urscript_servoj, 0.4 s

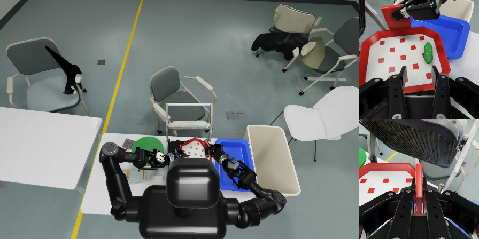R joints 22 -35 51 107 59 -27 15, 435 -142 286, 74 48 -47, 54 -84 1, 11. L joints -85 26 6 -111 -95 22 -21, 329 -29 284, 32 -66 -68, -90 -43 -1, 44. Camera -135 25 1423, 55 2 -84, 7 -100 2
servoj([0.3799, -0.6190, 0.8944, 1.8740, 1.0295, -0.4699, 0.2697]) # right
rq_move(223) # right
servoj([-1.4887, 0.4507, 0.1007, -1.9452, -1.6657, 0.3841, -0.3618]) # left
rq_move(128) # left

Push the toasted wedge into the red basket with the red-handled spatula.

servoj([0.2864, -0.6996, 0.9380, 1.9240, 1.0624, -0.4131, 0.2978]) # right
rq_move(255) # right
servoj([-1.4060, 0.6335, 0.1947, -1.9890, -1.4992, 0.2950, -0.2711]) # left
rq_move(123) # left
